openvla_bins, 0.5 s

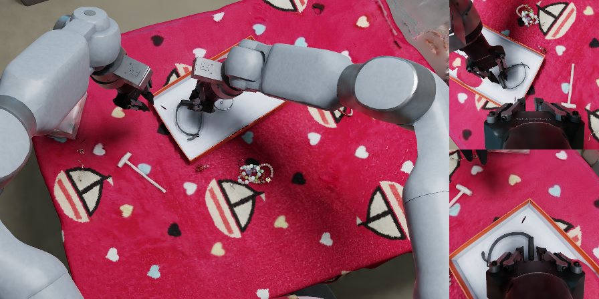R -82 -111 1343, -45 16 88, 12 -96 23, 23. L -161 -93 1200, 22 29 93, -48 86 -16, 16. Camera 1302, 0 -24 -97

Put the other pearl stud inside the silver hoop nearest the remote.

129 127 113 127 128 129 57 128 128 128 128 128 128 41
